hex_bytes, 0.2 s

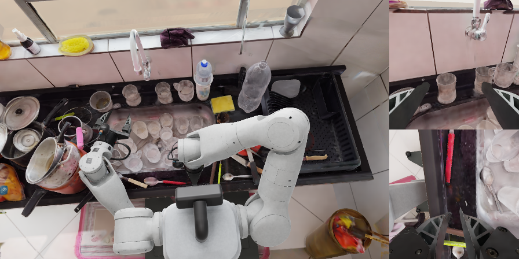R -19 1088 212, 0 99 -12, -2 12 99, 19. L -329 987 445, 19 26 95, 98 1 -20, 82. Camera 1182, -1 94 35, 100 1 0

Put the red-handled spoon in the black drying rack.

AB07A288C8137E6813C1A800800800800800800000
